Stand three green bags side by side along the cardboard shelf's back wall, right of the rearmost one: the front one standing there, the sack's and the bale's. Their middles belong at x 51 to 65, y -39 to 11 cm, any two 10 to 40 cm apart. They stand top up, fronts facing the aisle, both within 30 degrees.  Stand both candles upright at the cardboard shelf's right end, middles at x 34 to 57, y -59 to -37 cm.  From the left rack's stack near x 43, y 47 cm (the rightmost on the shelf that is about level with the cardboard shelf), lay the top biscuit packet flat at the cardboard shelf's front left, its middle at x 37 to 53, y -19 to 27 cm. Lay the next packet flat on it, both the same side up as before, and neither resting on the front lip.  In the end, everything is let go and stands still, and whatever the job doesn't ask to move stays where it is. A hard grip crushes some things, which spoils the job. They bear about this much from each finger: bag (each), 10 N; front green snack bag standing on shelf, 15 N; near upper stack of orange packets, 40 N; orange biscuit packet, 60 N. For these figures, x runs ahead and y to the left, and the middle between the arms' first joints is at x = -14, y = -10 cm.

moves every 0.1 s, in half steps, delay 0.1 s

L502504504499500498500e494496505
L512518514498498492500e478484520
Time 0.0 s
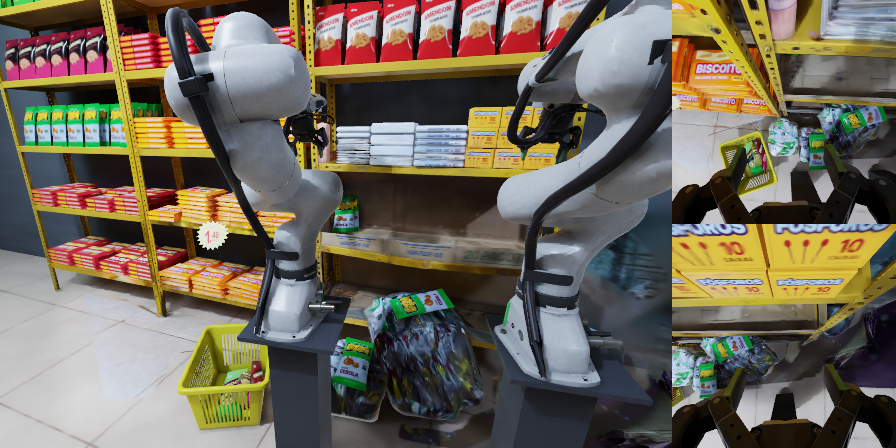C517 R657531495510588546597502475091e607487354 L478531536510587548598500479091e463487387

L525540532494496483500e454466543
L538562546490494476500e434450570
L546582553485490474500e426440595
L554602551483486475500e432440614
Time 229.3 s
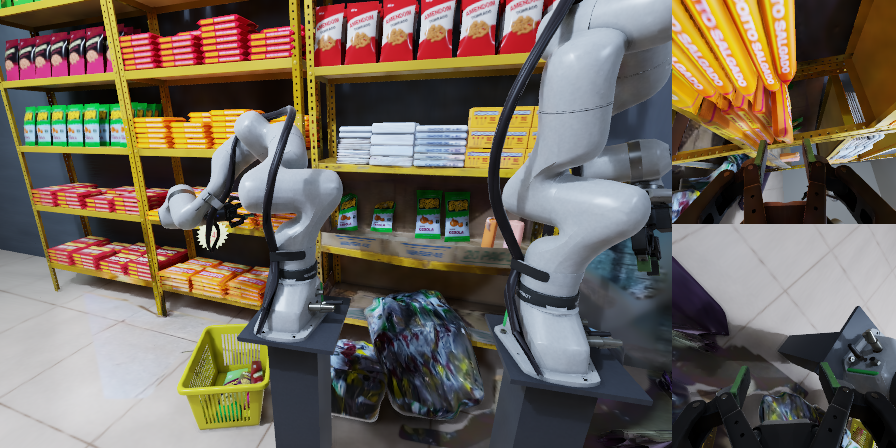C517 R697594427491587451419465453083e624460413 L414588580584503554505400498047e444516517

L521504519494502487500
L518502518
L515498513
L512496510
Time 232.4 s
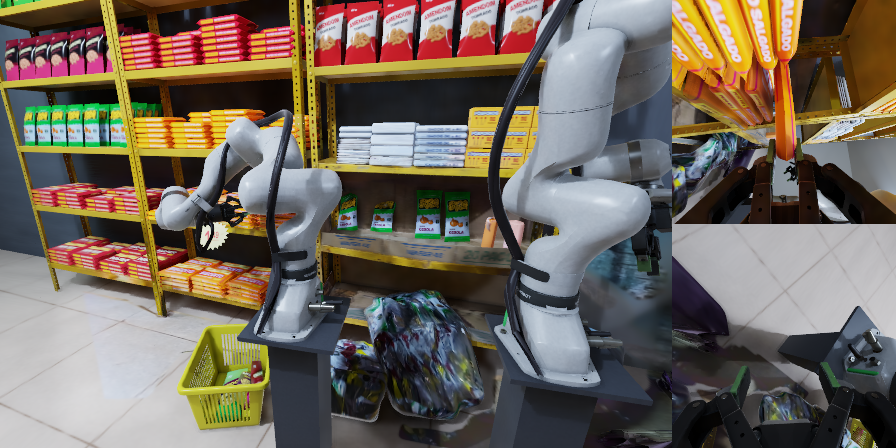C517 R697594427491587451419465453083e624460413 L413586572592499539499400500025e436521515

L478494428498506501490
L483498453
L499498453
L513498445501506502490
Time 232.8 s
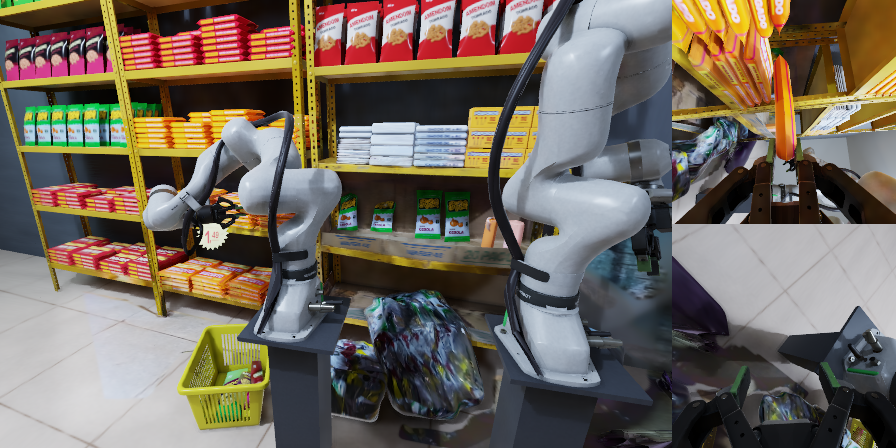C517 R697594427491587451419465453083e624460413 L409585561593500537499400501025e434521514

L512494425e504480496
L532492444501506502490e520470499
L558494464500508504490
L566500481501508506490
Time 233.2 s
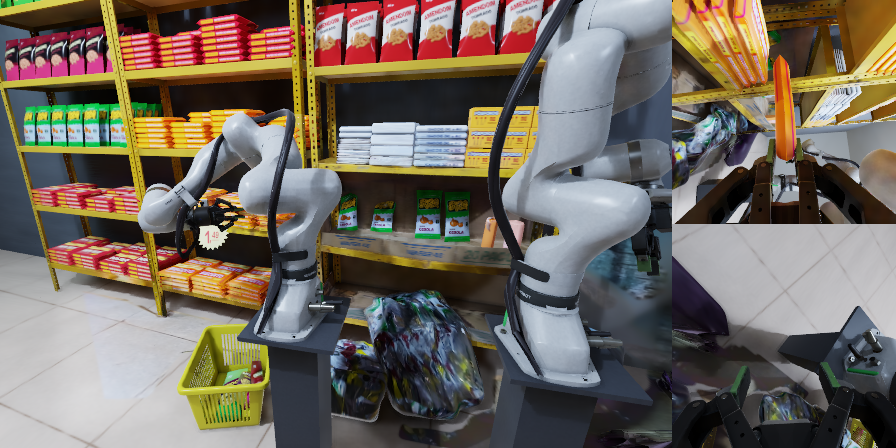C517 R697594427491587451419465453083e624460413 L415583549595500533500400499025e437516514

L564500480501508506490
L560496472500506504490
L566494472501508506490
L550498484500506504490
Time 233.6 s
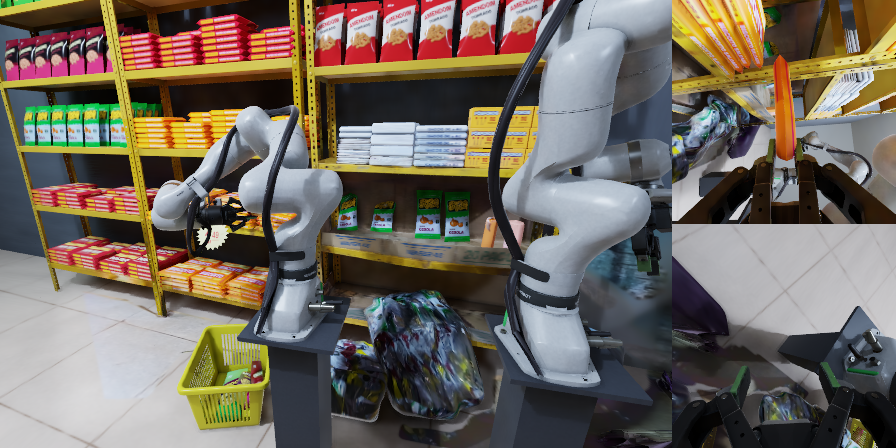C517 R697594427491587451419465453083e624460413 L427583545596502528503400498025e446512516

L550498484500506504490
L552498479502506504490
L571494472501508506490e554456491
L552496483500506504490e540464491
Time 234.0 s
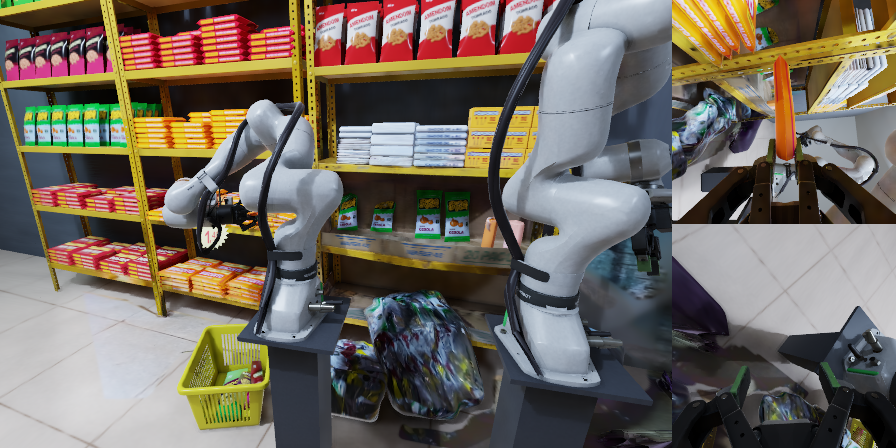C517 R697594427491587451419465453083e624460413 L438582541597504523505400497025e455507517

L547496483500504504490
L551496481502502504490
L574496479501506506490
L555496486500504504490
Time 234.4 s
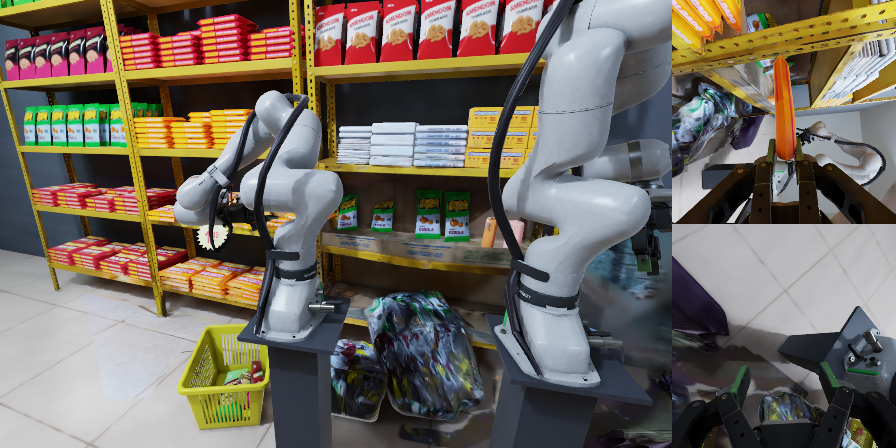C517 R697594427491587451419465453083e624460413 L450581538598507520508400496025e463500515

L547496486501502506490
L551496486503502505490
L575494485503504505490
L555496490e539466474
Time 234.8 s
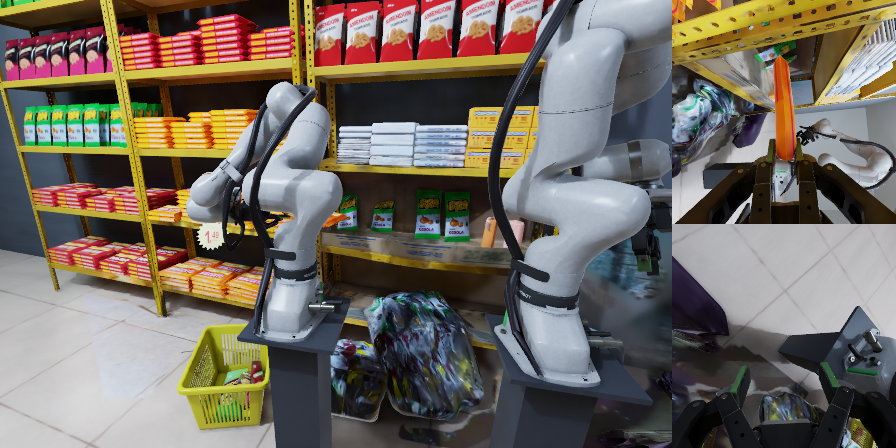C517 R697594427491587451419465453083e624460413 L462580536598509518510401494025e473494512

L543498492500500504490e530468471
L548494494502498504490
L575494494501502506490
L555500497
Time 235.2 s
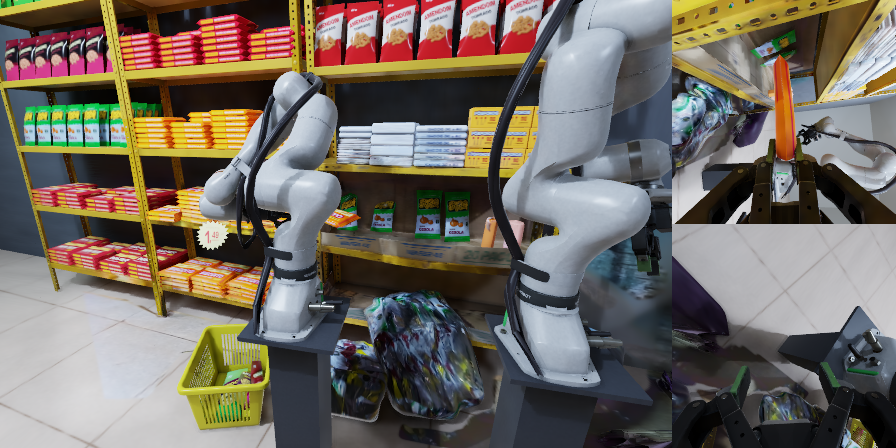C517 R697594427491587451419465453083e624460413 L473579534598511517512401493025e481488506

L545498505500498504490
L548494507502494504490
L573496508503496505490
L554498505
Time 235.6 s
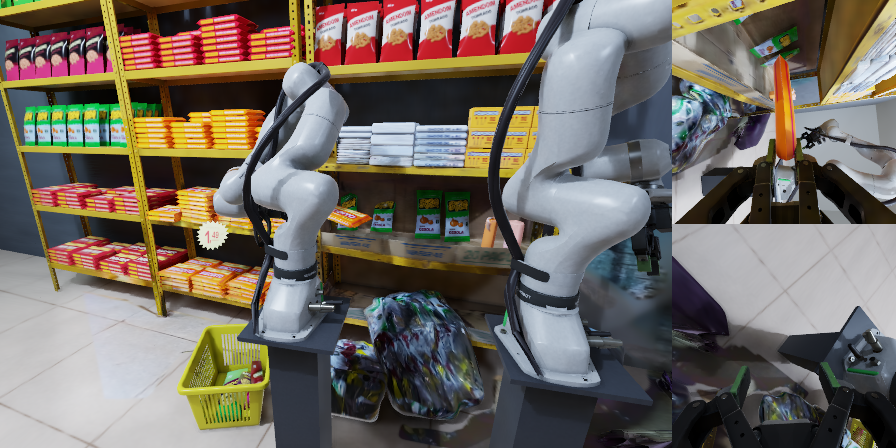C517 R697594427491587451419465453083e624460413 L485579535597514518515402492025e489482500

L543498510502496504490e518474460
L547496514502494504490e515470450
L572496515500494504490
L552500510
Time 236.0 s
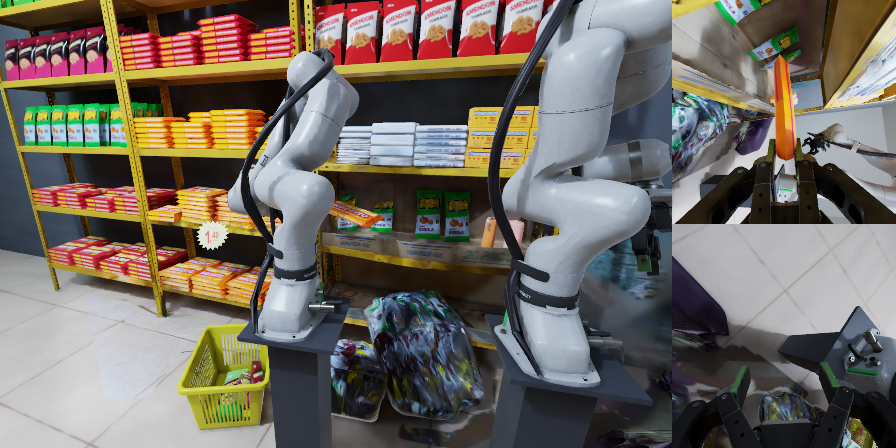C517 R697594427491587451419465453083e624460413 L499578538597516520518402491025e496476489

L543502514502496504490
L548500521504494503490
L570502523502496504490
L546504513
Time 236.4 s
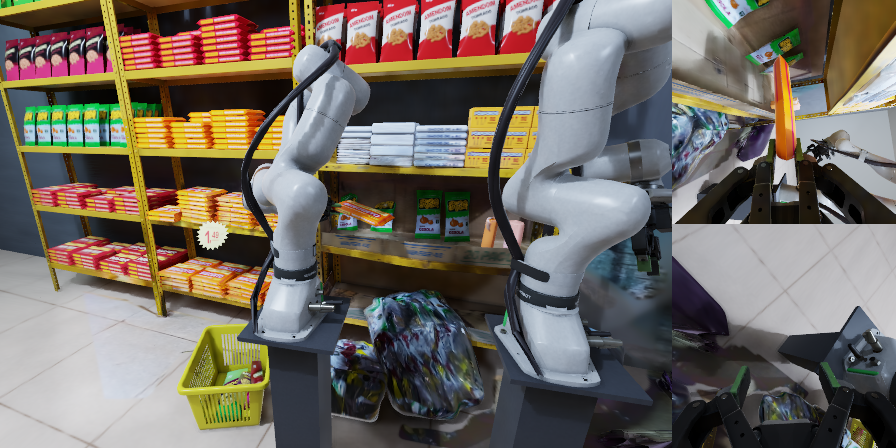C517 R697594427491587451419465453083e624460413 L509578541596517523520402490025e501474482

L535504521502496504490e509490473
L542506526503496505490e506490472
L566510530501498506490
L564514531501498506490
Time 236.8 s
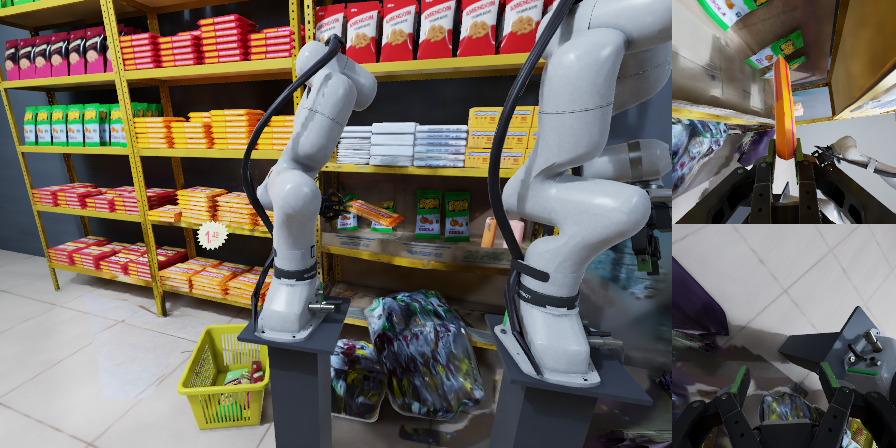C517 R697594427491587451419465453083e624460413 L521580546595520524523403490025e505472476

L554514536503496505490
L554516536503498505490
L560516535504500507490
L559516538504498507490
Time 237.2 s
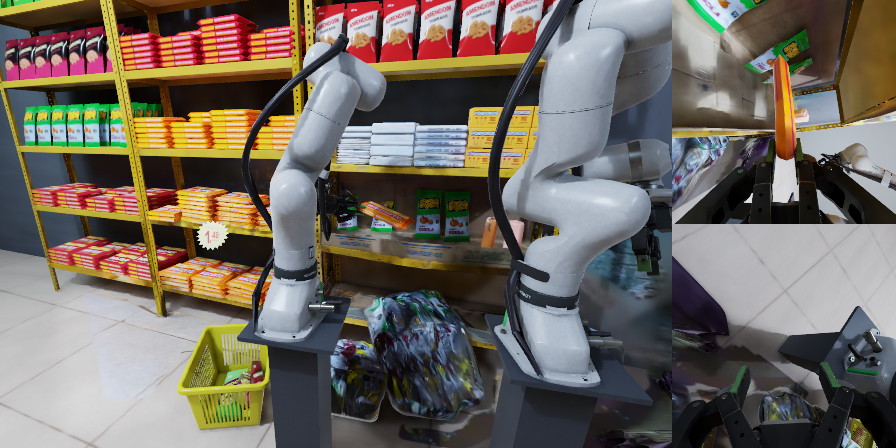C517 R697594427491587451419465453083e624460413 L533583553594523525527404488025e509473473

L556516537503498505490e520508495
L556516537503498505490e520510499
L554516538501498506490
L556516537501498506490
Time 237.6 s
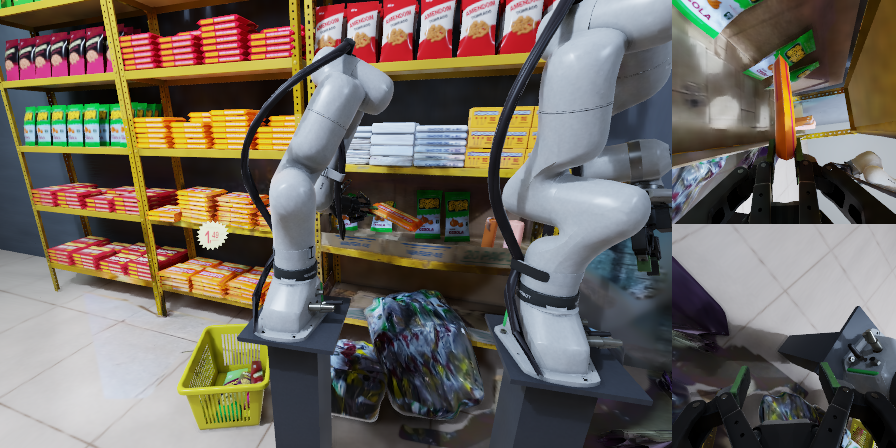C517 R697594427491587451419465453083e624460413 L546586560593526527530406487025e515476473

L555528535504500507490
L550534538504498507490
L530528530
L525528523503500505490
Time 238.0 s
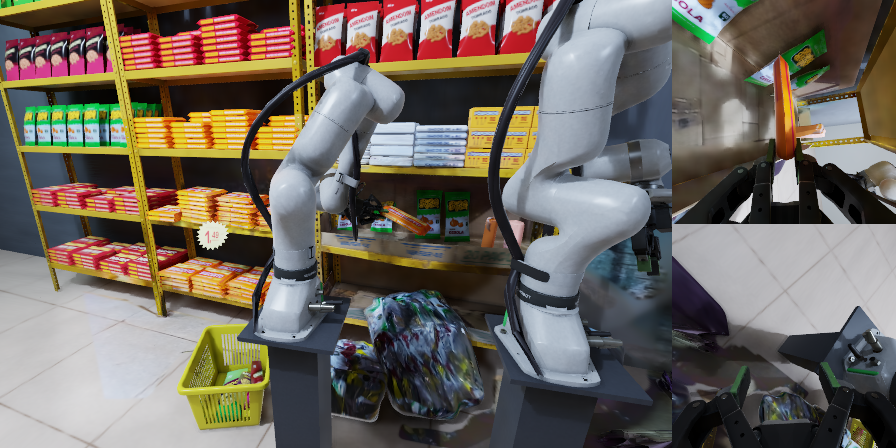C517 R697594427491587451419465453083e624460413 L557592567592529528534407486025e522482474

L517530521
L520534523503500505490
L513520513
L508512512
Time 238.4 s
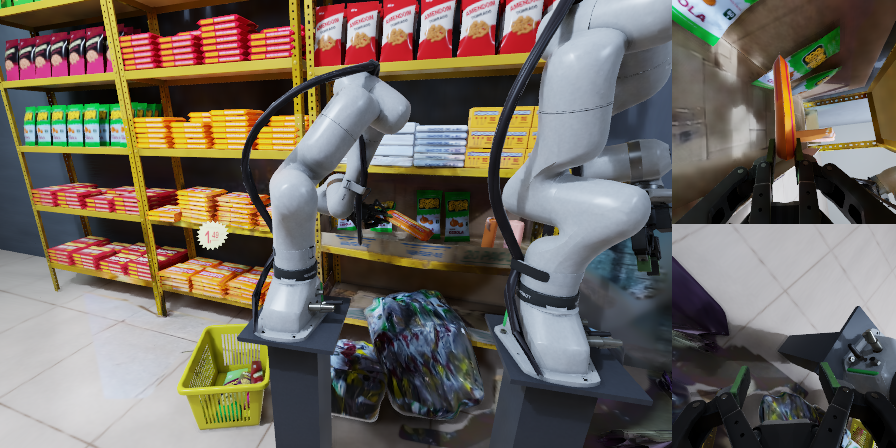C517 R697594427491587451419465453083e624460413 L560597569591531527536408485025e526487476

L507512510
L511518513502498504490
L508516512
L507512510
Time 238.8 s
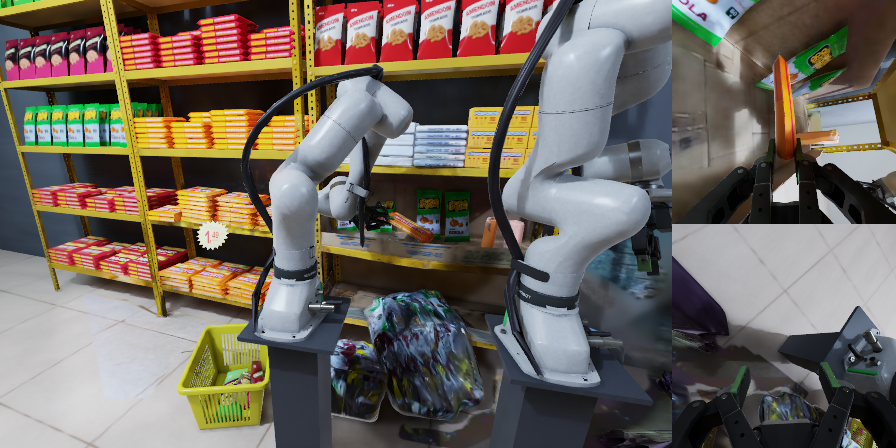C517 R697594427491587451419465453083e624460413 L562600571591532528537408484025e528489477

L504512509
L504512509504500503490
L504510509
L504506507e498502505
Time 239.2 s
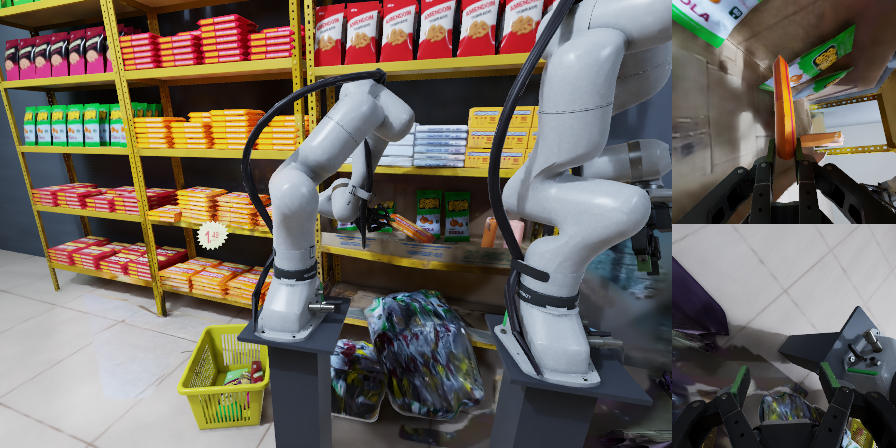C517 R697594427491587451419465453083e624460413 L564602572590532528538409484025e530491478

L500504504e496498504
L497500504
hold
hold
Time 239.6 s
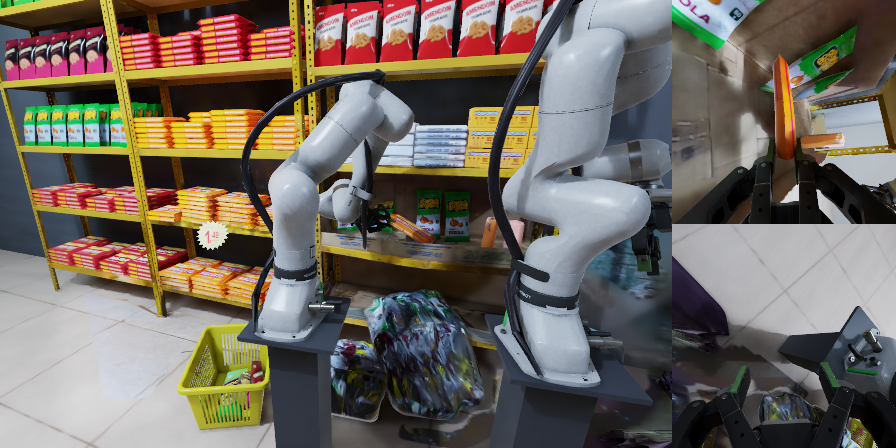C517 R697594427491587451419465453083e624460413 L564603573590532529538409483025e530492478

hold
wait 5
L500514500
L500526500
L501524502
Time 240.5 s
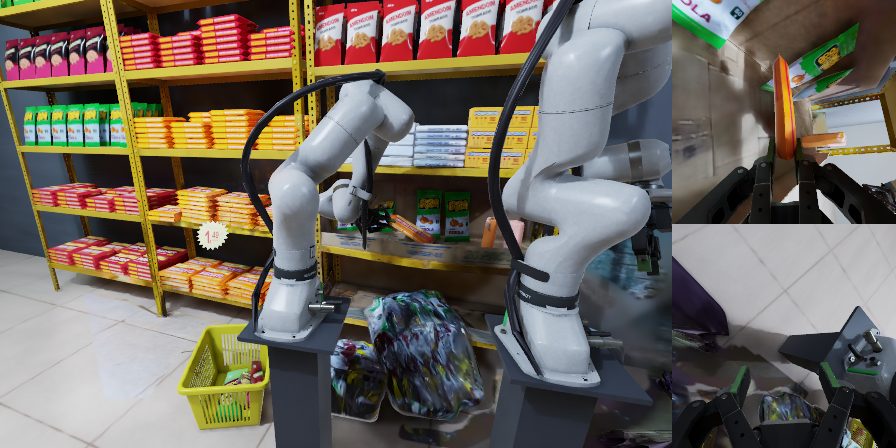C517 R697594427491587451419465453083e624460413 L564604573590533528539409483025e530492478

L501510506
L500500504500500500514
L501502502500500500509
L498518505488498508514
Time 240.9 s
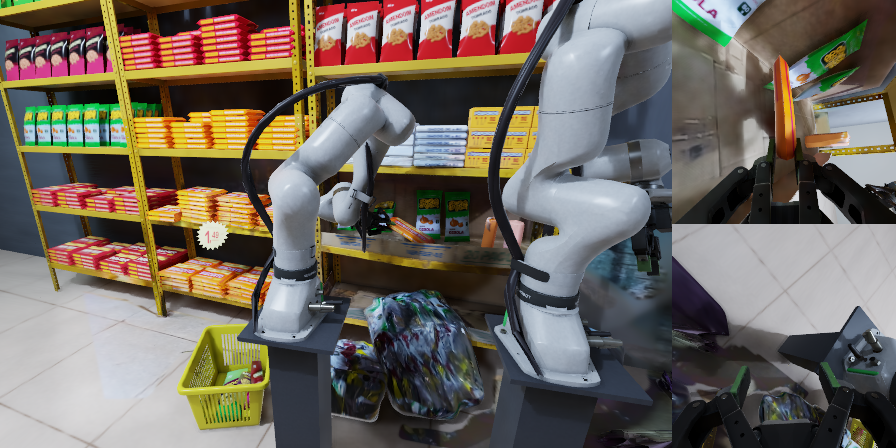C517 R697594427491587451419465453083e624460413 L564606573590533529539409483029e531494480

L495536507477494516505
L495544512470492521507
L496544511470492521500
L493546512472494520507
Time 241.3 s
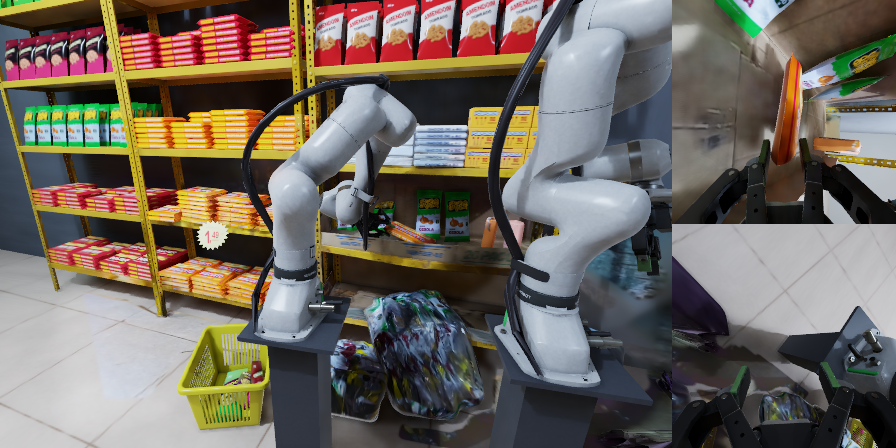C517 R697594427491587451419465453083e624460413 L563613574584547526548413500041e532495479

L493544512472494520500
L477524503482496513500
L459506494492498506500
L451472486
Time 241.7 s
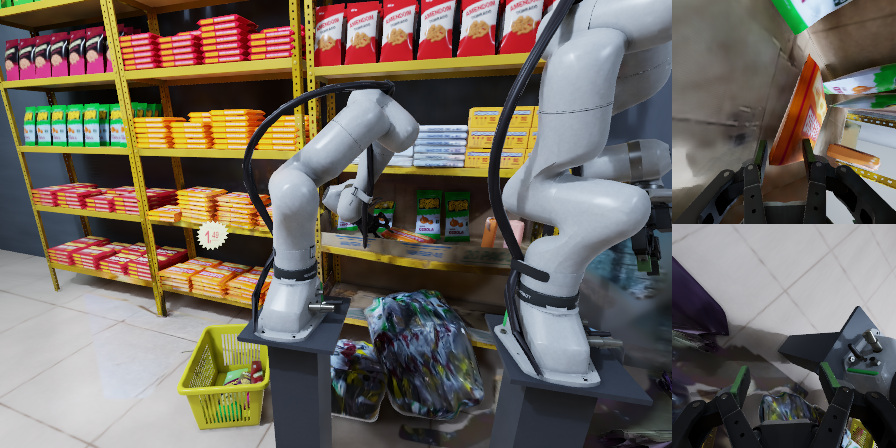C517 R697594427491587451419465453083e624460413 L559619576577560521558420516047e533496479

L460448486e460448491
L472416489e446426473
L474404488
L487442491
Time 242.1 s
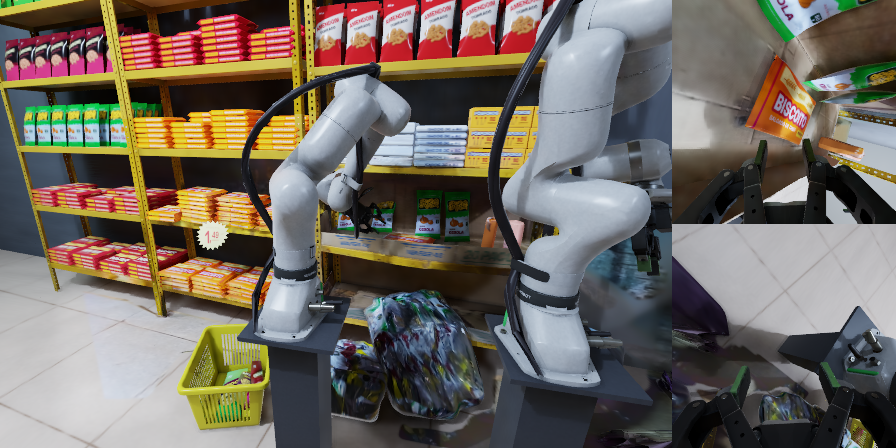C517 R697594427491587451419465453083e624460413 L551606574578559521557419516047e526487477

L496490493
L501520497
L502508504
hold
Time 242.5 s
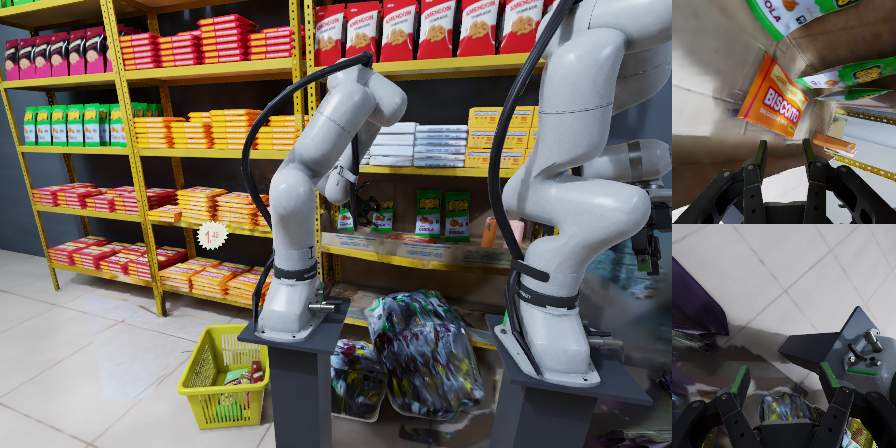C517 R697594427491587451419465453083e624460413 L551601573577560520558420516047e523482473

hold
hold
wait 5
L481502494516494501491
L461504488530486501491
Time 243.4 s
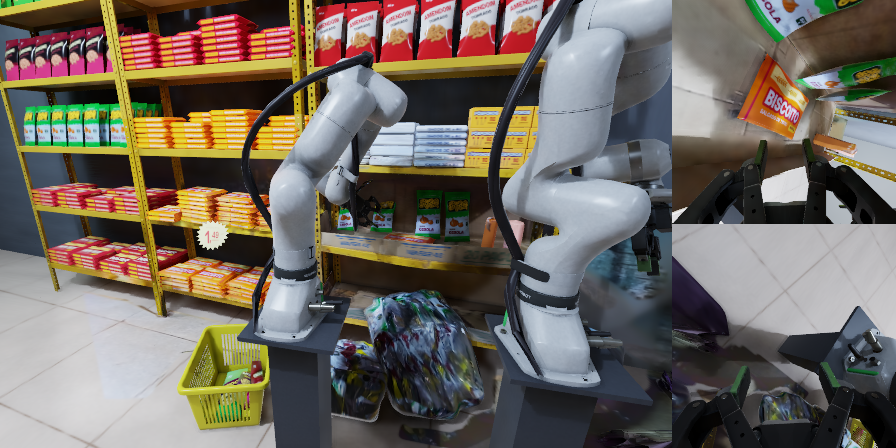C517 R697594427491587451419465453083e624460413 L550601574577560522558420515045e522482473

L452504475536480500484
L454500476536482500491
L448498481535484503484
L441498480535486503491
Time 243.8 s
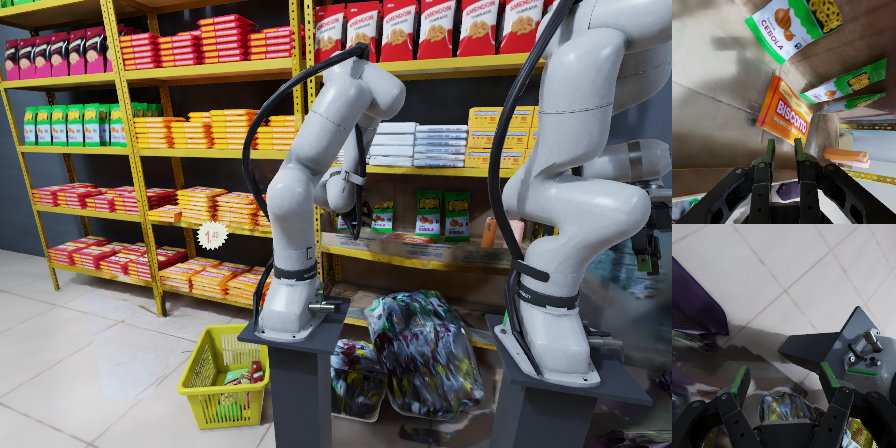C517 R697594427491587451419465453083e624460413 L540602570572553545558419501028e520478468

L437494485532488502482
L432494489531490505488
L445494496522492505491e488496508
L445498498518494505489e490498516
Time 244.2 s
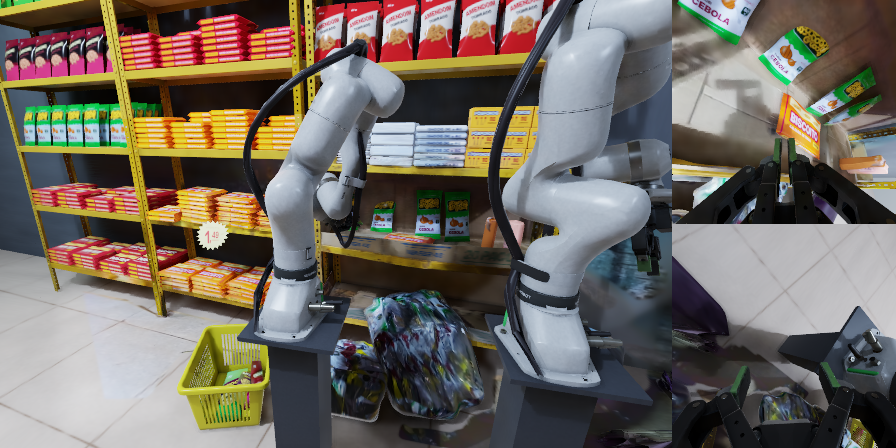C517 R697594427491587451419465453083e624460413 L524602568565542563562423487010e519477468

L438498502519494506491
L428498500521494507491
L456500497513498505500
L457502499509498504500e493504521
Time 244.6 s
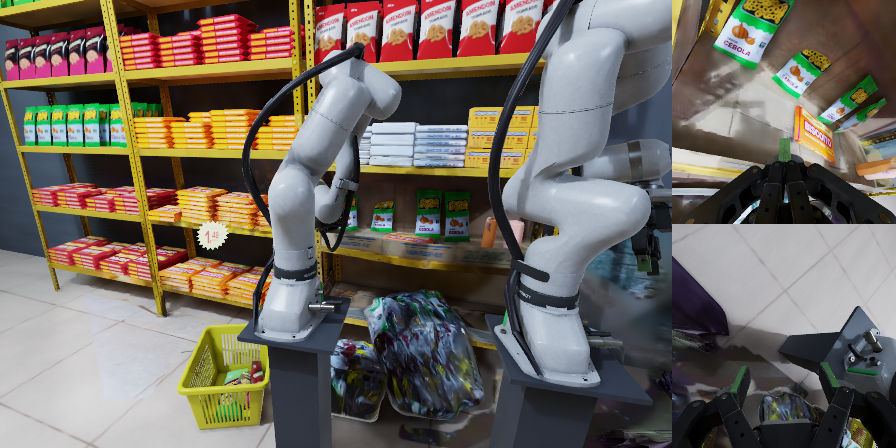C517 R697594427491587451419465453083e624460413 L513602568561538570566428481000e518478472

L445502501512498510500e486502529
L425502502514496511500
L456500497509500504500
L459506498508500507500
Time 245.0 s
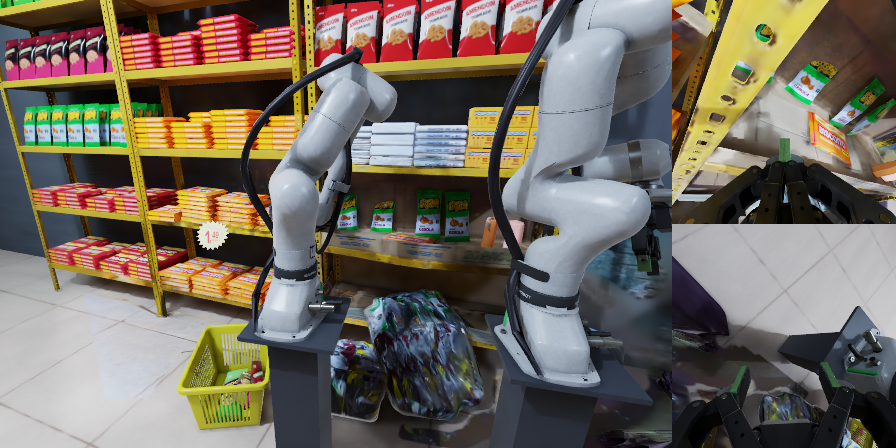C517 R697594427491587451419465453083e624460413 L501602568557536574571434477000e517480478

L446506500510500511500
L424506500511498513500e486516545
L454502498505500506500e479504530
L458498501505500506500
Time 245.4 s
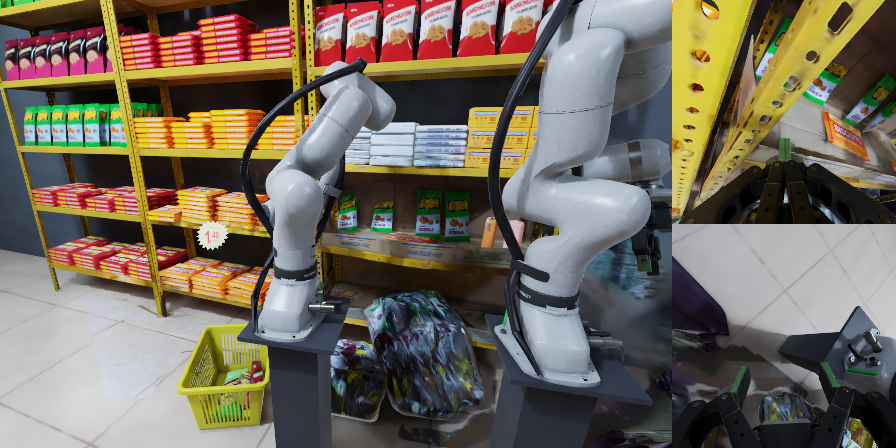C517 R697594427491587451419465453083e624460413 L489604568554535576576441473000e517484484

L449500501508502512500
L428502498509500513500
L453498499506502508500
L456494502504502509500e479502521
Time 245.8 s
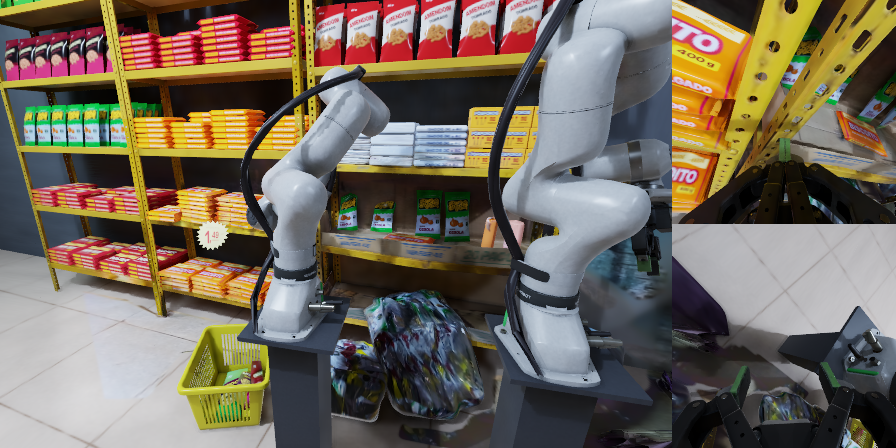C517 R697594427491587451419465453083e624460413 L477604568551536578581449470000e515487491

L445492503507502514500e478502522
L425490502508500516500
L455494500504502509500
L461492502503504510500
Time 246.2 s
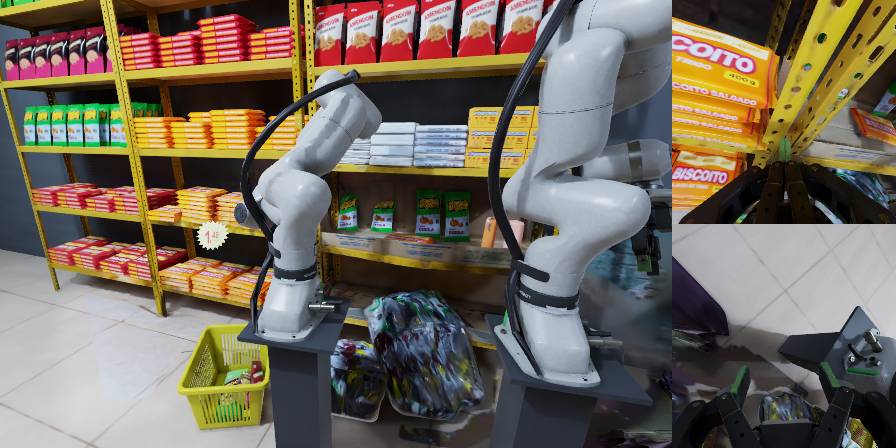C517 R697594427491587451419465453083e624460413 L465603569548537580585459468000e511489496

L446486504504504513500
L426482503505502515500
L453488501504502509500e477500516
L462486503503504510500e481496507
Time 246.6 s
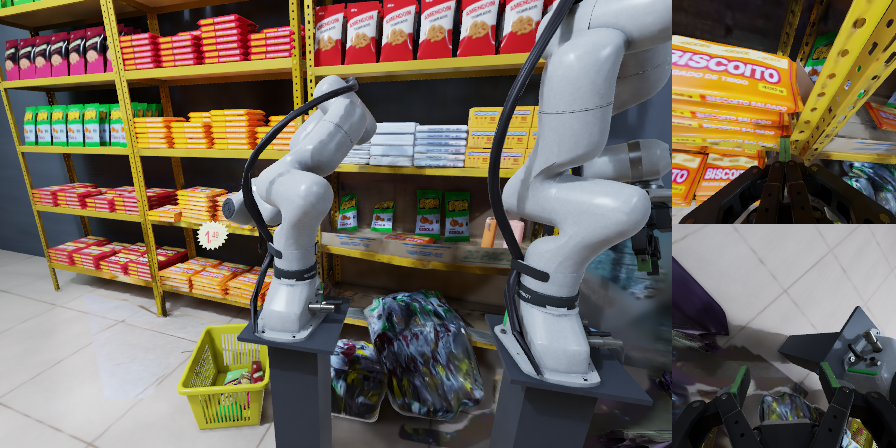C517 R697594427491587451419465453083e624460413 L453601569545539580588468466000e509493501

L450480507504504516500
L428476509503502519500
L457486503501502511500
L464482509501504511500
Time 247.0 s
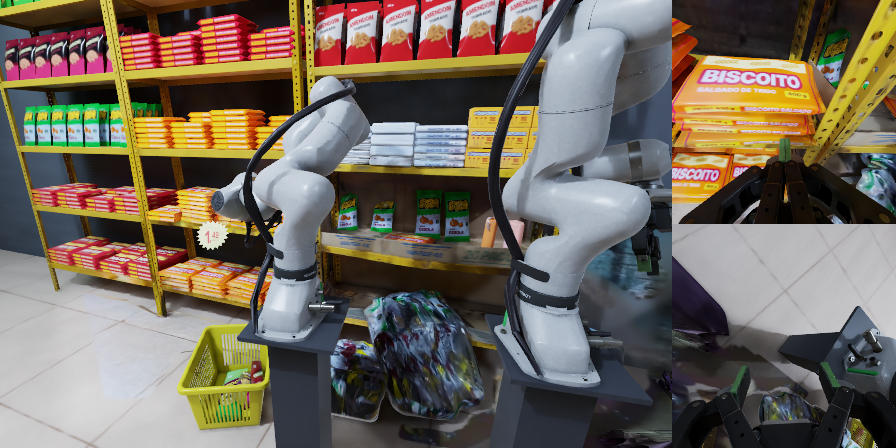C517 R697594427491587451419465453083e624460413 L442597571542542580591479463000e506494504

L453474517501504515500
L439470521499502516500e487502509
L460482513499502512500e484496504
L473484513500502509500
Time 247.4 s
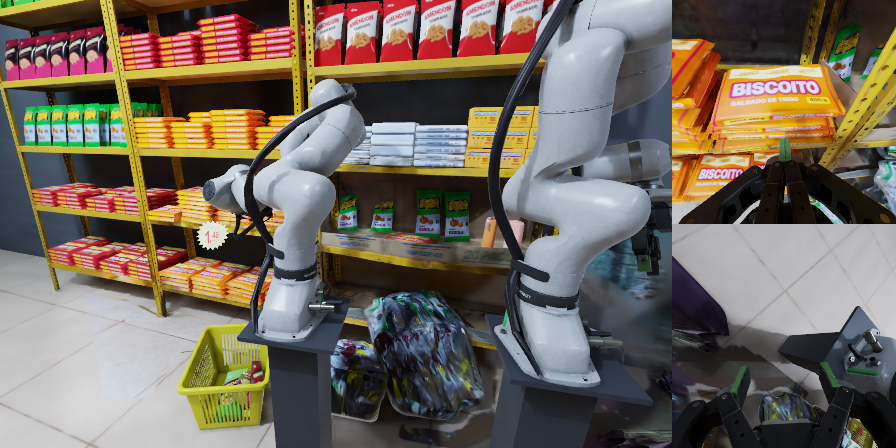C517 R697594427491587451419465453083e624460413 L432593574539547579592489461000e505495506

L478484518500502509500
L475484521498502510500
L480488514499502507500
L485490510500502504500
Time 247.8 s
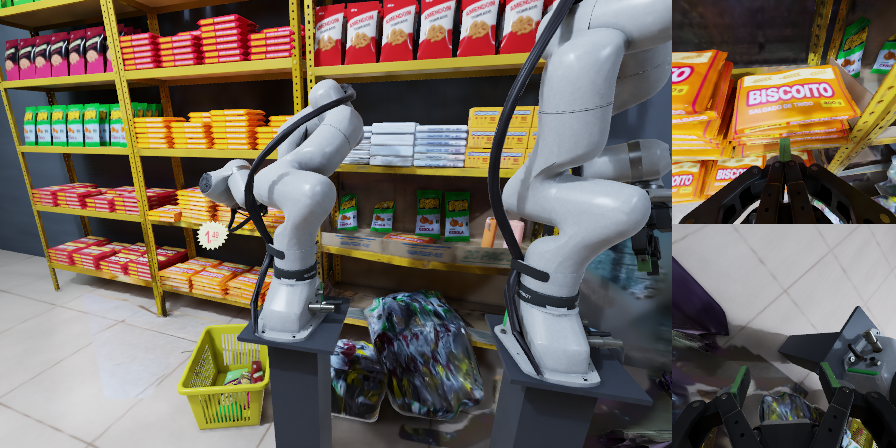C517 R697594427491587451419465453083e624460413 L427590578537549579592495460000e504496507

L488492508500500504500
L489492510
L491492509500500504500
L490492507
